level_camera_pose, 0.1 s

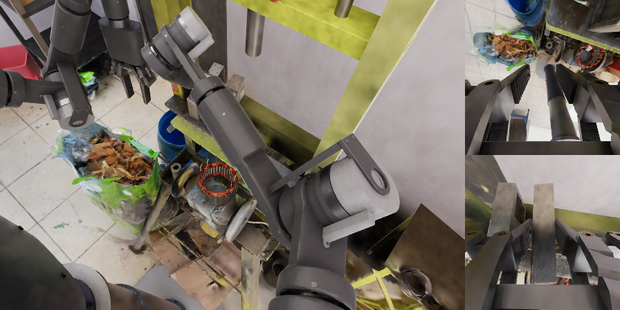R -16 586 541, 31 80 52, 87 -1 -49, 33. L -240 562 515, -5 99 -13, 92 0 -39, 43. Camera 1654, 0 86 51, 100 0 0
R496647385531580552587499451033 L440640379495599487592500461043

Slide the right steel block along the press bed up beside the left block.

R496646386530580552587499451000 L440640379495599487592500461045
